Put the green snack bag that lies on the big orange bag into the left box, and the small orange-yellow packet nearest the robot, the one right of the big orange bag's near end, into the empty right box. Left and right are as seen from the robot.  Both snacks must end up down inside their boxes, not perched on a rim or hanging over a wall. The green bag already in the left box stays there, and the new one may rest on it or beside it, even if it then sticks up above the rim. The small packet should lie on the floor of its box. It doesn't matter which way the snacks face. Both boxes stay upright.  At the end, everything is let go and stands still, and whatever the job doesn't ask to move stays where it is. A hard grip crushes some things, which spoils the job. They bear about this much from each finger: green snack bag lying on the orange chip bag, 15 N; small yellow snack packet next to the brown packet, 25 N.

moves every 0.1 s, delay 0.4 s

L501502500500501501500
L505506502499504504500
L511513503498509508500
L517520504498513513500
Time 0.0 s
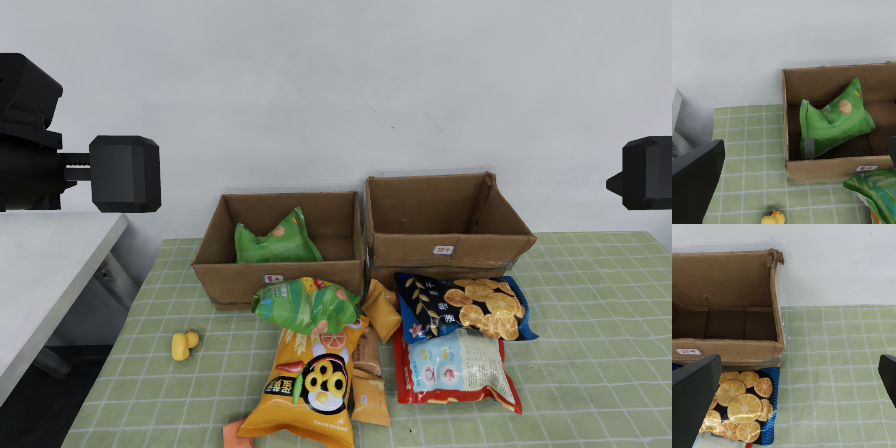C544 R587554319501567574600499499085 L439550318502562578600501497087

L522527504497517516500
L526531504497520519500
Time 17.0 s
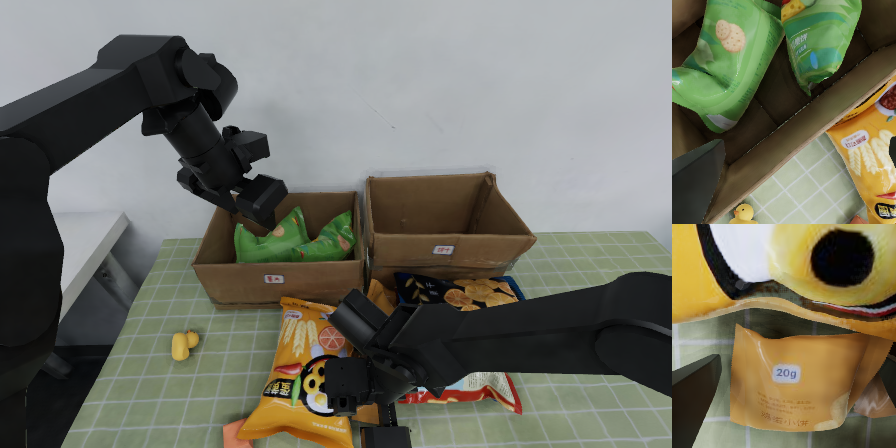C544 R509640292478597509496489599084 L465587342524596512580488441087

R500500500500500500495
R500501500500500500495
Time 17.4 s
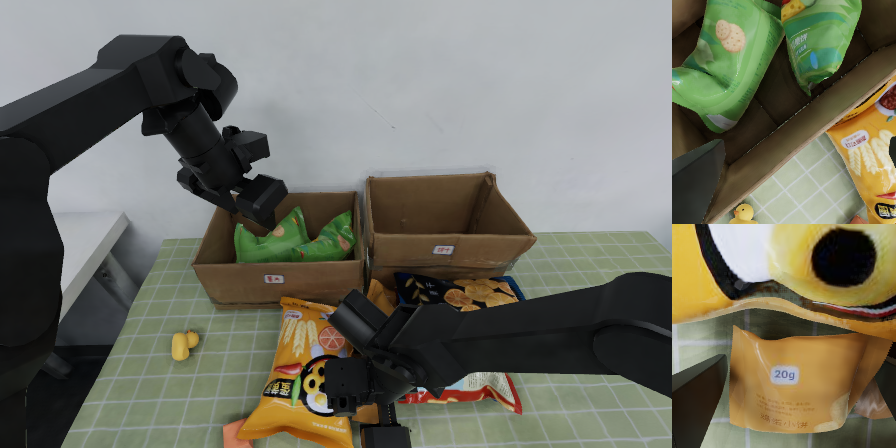C544 R509641292478597509496489599076 L465587342524596512580488441087

R500500500500500500508
R500494500
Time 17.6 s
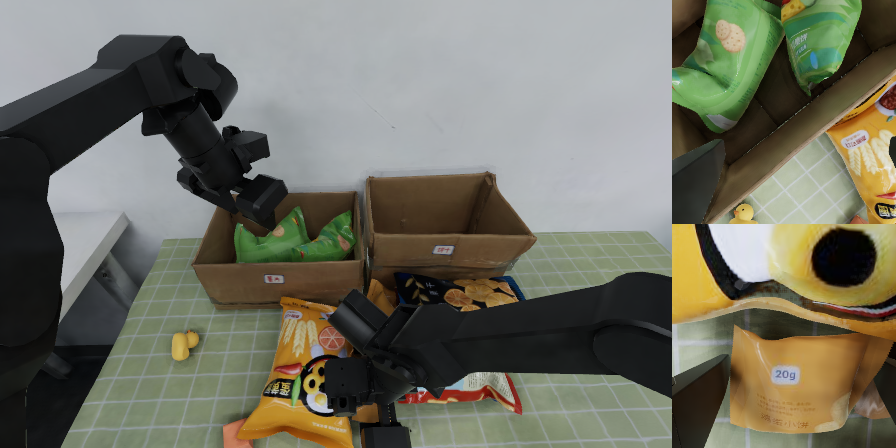C544 R509641292478597509496489599075 L465587342524596512580488441087

R501488500
R501485500
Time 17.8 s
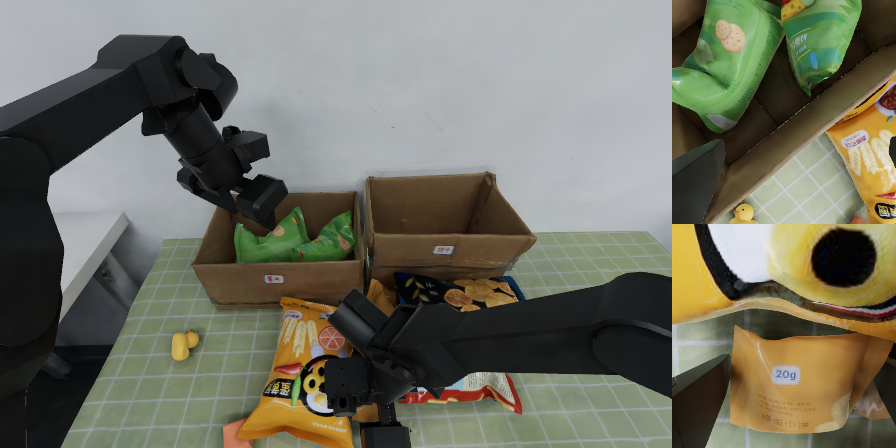C544 R509641292478597509496489599074 L465587342524596512580488441087

R501485501
R501485501500501500500
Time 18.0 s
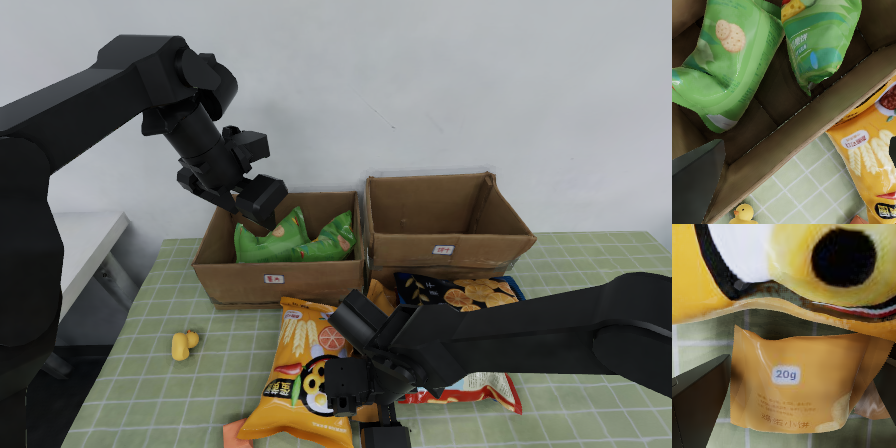C544 R509640292478597509496489599074 L465587342524596512580488441087

R501485501
R501485500
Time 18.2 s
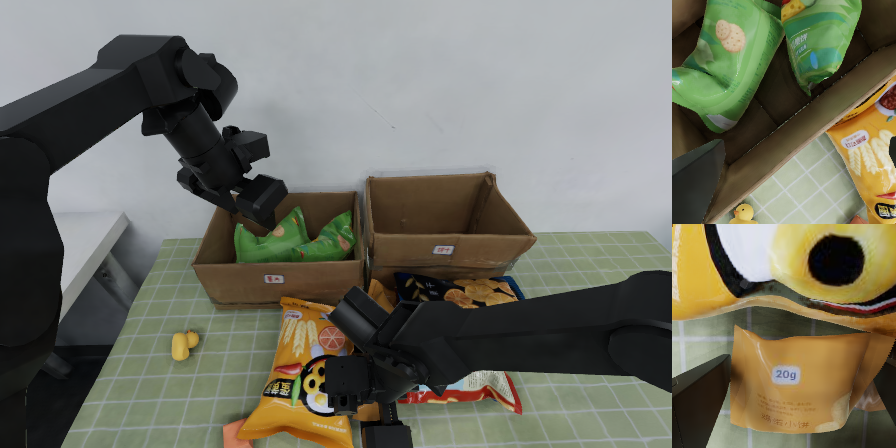C544 R509637292478597509496489599074 L465587342524596512580488441087

R501485500
R502485500500502501500
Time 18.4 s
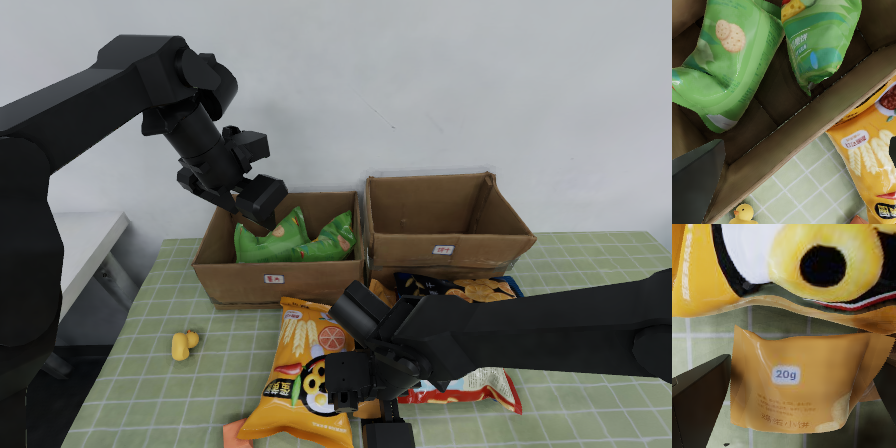C544 R510634292478597509496490599074 L465587342524596512580488441087

R502484501501504502500
R503485501501504501500
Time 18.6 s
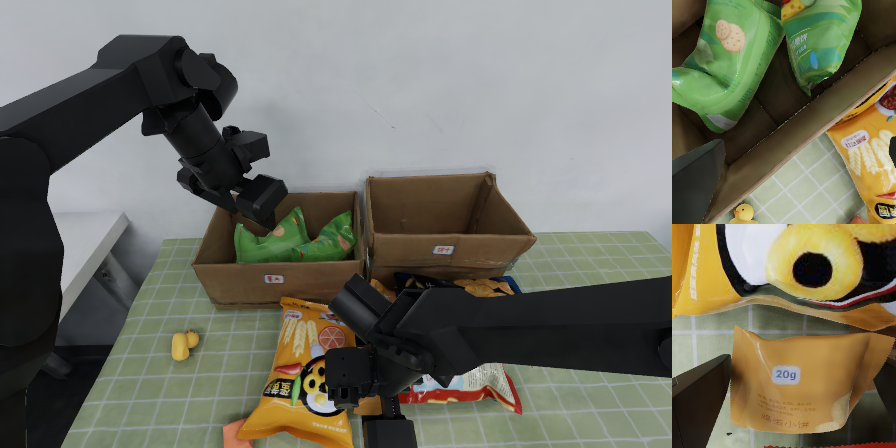C544 R510631292478597509496490599074 L465587342524596512580488441087

R503486500500503501500
R502485500500503501500
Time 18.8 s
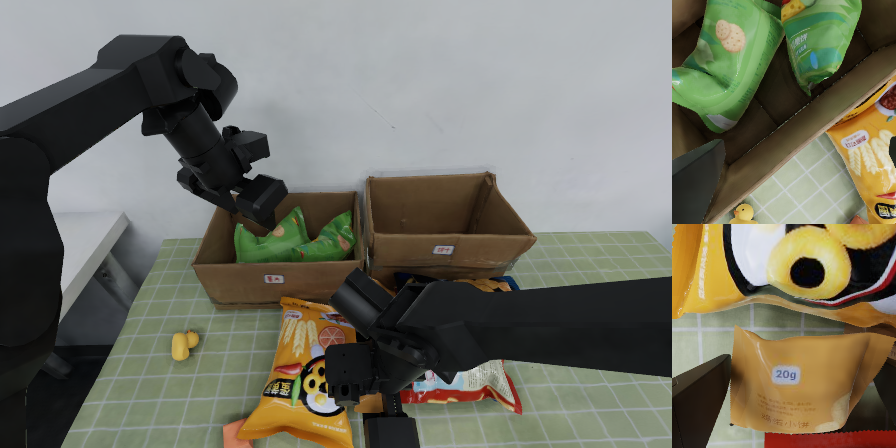C544 R510628292478597510497489599074 L465587342524596512580488441087

R502485501501504501500
R502484501501504501500
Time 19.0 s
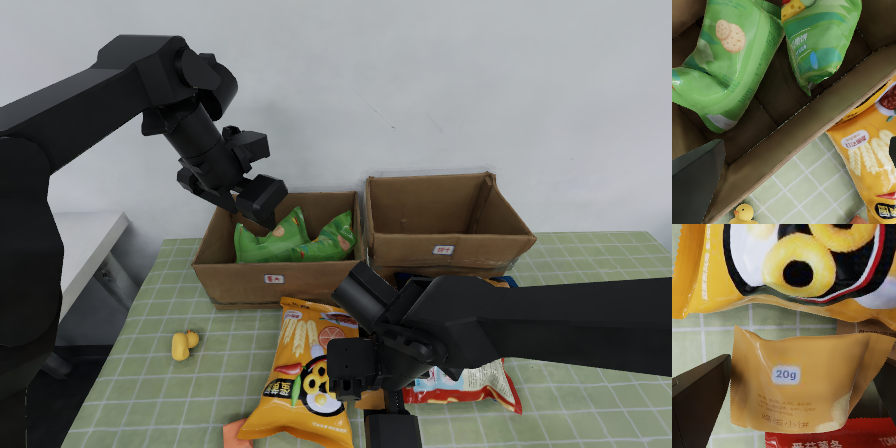C544 R510626292477597511500489599074 L465587342524596512580488441087

R502485500501504501500
R502486500500504501500
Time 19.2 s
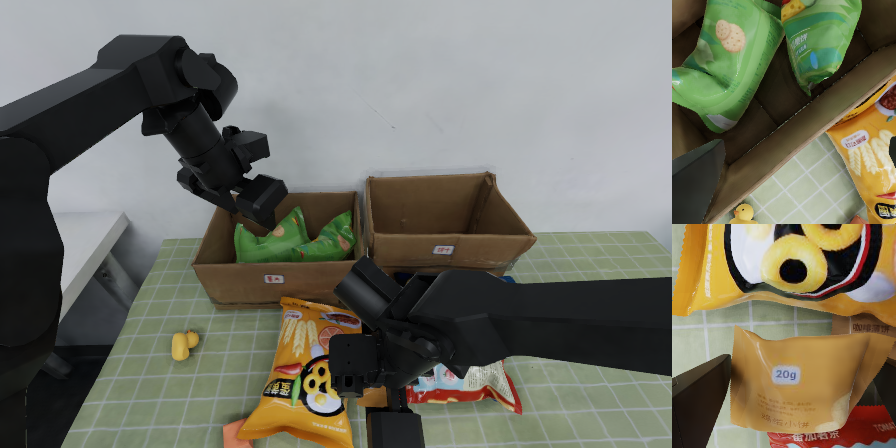C544 R511622292477597511503489599074 L465587342524596512580488441087

R503486501500504501500
R503485500501504501500
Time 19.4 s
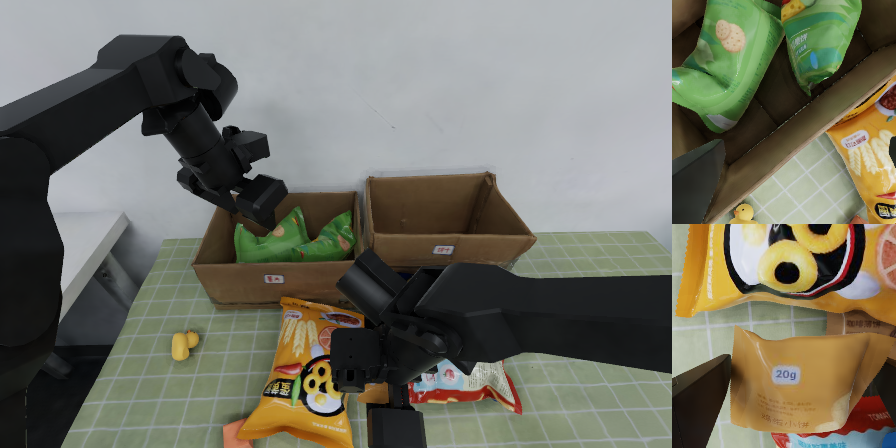C544 R511619292476596513505488599074 L465587342524596512580488441087

R503485501501504501500
R503485501501504501500
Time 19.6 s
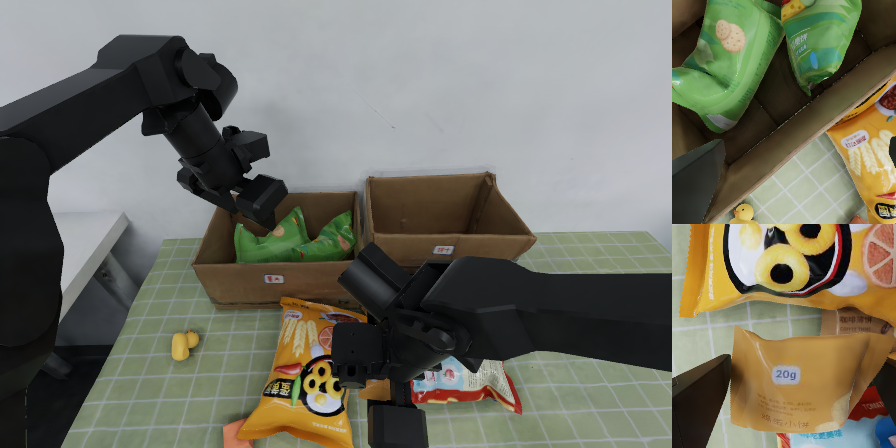C544 R512617292476596514508488599074 L465587342524596512580488441087

R503485500501505502500
R503485500501505502500
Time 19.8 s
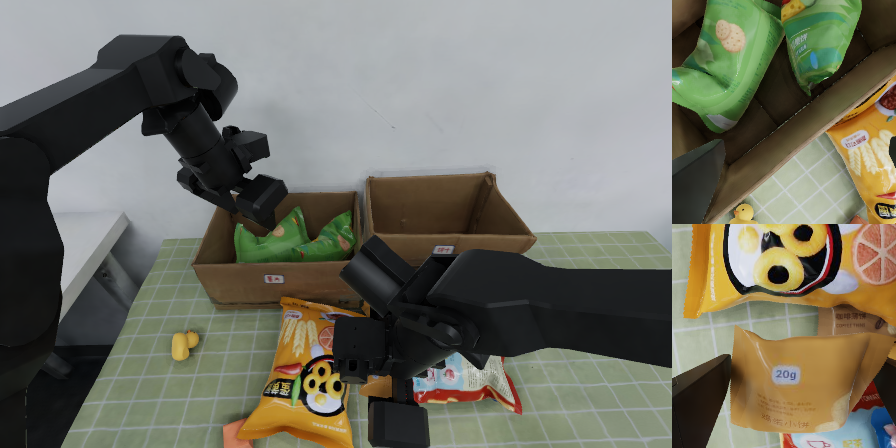C544 R512614292476596515511488599074 L465587342524596512580488441087

R503486500501504501500
R502491500
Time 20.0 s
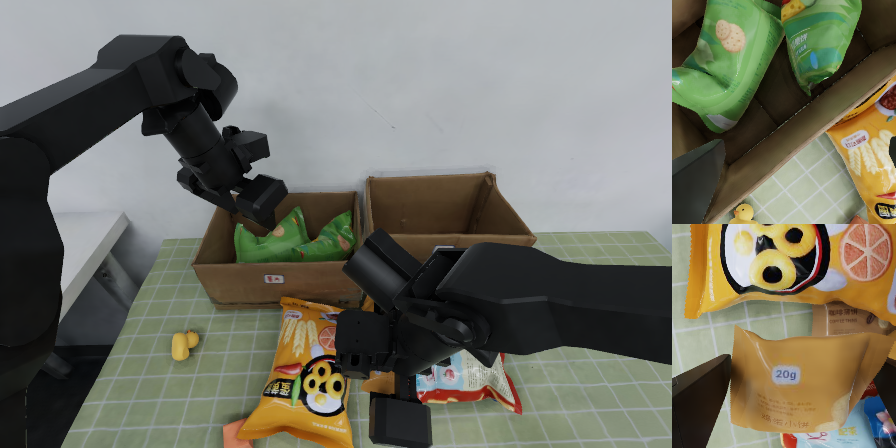C544 R513611292476596516513487598074 L465587342524596512580488441087

R500497500
hold
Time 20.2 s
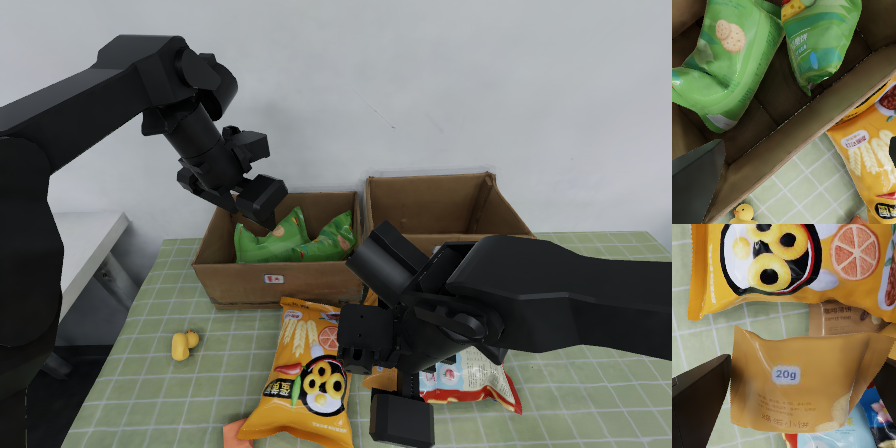C544 R513608292475595517517487598074 L465587342524596512580488441087

hold
hold
